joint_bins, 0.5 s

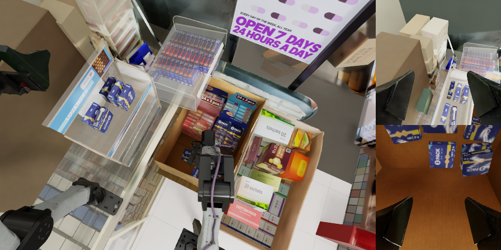R joints 22 137 68 -21 -2 23, 292 -91 174, -1 3 -100, -2 -100 -3, 87. L joints 17 71 125 -59 -3 0, 256 315 875, 94 33 -8, 34 -94 0, 87. Camera 159 -87 1228, 27 13 -95, 43 -90 0

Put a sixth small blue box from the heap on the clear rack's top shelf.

128 139 129 139 127 128 255 128 128 128 128 128 128 255
